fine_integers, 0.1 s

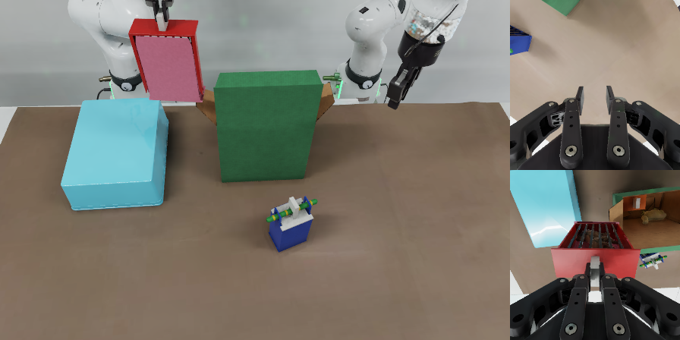R 393 -172 486, 16 -2 -99, 8 100 0, 13. L 453 315 318, 0 0 -100, -76 65 0, 34. Camera 1052 -30 889, -59 4 -81, 4 100 2
39302,-17229,48589,1236,29794,-158,1304,45275,31504,31818,13098,-28548,-33,3383

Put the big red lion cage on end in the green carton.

35779,-13599,49679,835,29995,-108,20,45276,31515,31821,13103,-28548,-41,3406
